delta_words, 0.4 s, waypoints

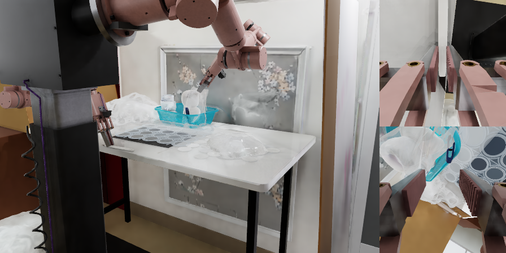R 49 150 1344, -47 71 52, -24 47 -85, 39. L -311 340 1149, 34 92 -22, -46 -4 -89, 9. Camera 358, 0 24 97, 100 1 0

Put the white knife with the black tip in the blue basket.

R right 0 open 1 L tipaway 0 close 6
